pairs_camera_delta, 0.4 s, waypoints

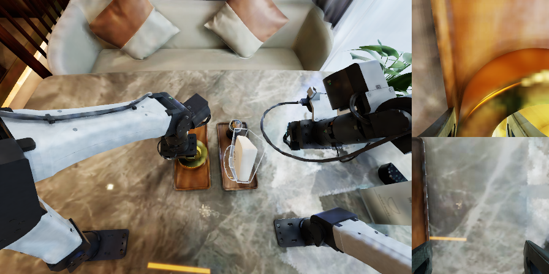R 256 3 446, -4 12 99, 100 -4 5, 74. L -80 60 546, -3 45 89, 100 -4 5, 41. Camera 544, 3 -44 -90

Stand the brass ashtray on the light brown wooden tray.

R: position x=+0 y=+0 z=+0 rotation rx=-0.1 ry=+0.0 rz=+0.1 grip=+1 | L: position x=-3 y=-27 z=-56 rotation rx=-0.2 ry=-0.2 rz=+0.1 grip=+1
